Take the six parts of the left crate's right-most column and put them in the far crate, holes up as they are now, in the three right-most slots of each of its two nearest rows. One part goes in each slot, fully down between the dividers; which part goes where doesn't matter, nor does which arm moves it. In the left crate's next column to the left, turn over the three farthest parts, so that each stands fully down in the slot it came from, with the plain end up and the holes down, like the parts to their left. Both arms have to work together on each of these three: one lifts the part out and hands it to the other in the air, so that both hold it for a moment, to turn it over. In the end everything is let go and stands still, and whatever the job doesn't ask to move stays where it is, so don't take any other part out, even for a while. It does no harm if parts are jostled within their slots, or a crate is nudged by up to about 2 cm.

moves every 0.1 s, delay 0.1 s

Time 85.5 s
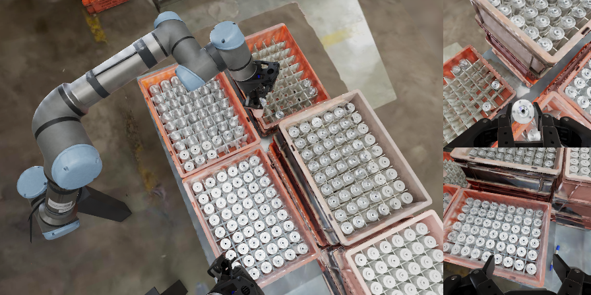C572 R516713236539585535564502423088 L535735365538591486468500405035

L547572550
L547584553501502500490
L542585550
L535576543
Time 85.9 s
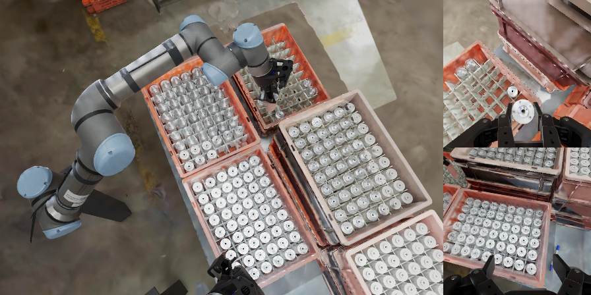C572 R516713236539585535564502423088 L549755379538591486466500406035

L524556531
L514535519
L507519510
L504509505
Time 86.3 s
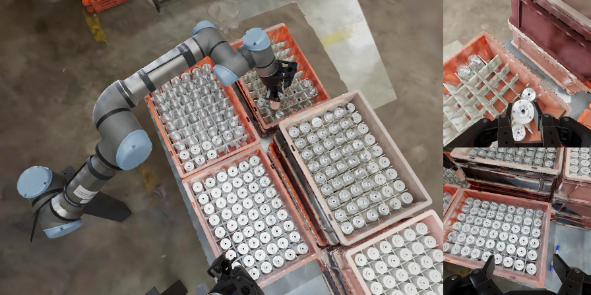C572 R516713236539585535564502423088 L555769387538592486465500406035

L502505502
L501502501
hold
hold
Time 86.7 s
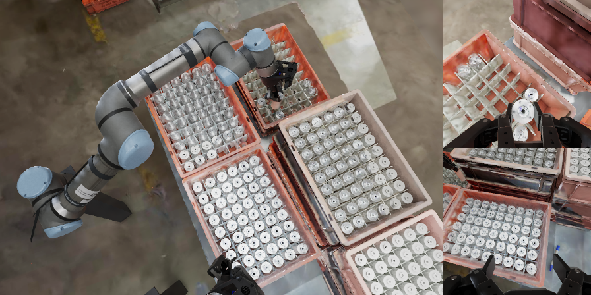C572 R516713236539585535564502423088 L556771388538591486465500406035

hold
L500505500
L499509500
L499509500
L499510500
L500510500
L500509500
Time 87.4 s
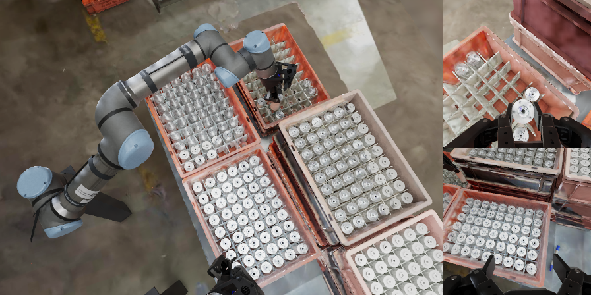C572 R516713236539585535564502423088 L556774388538592486465500406035

L500511500
L500512500
L500511500
L500512500
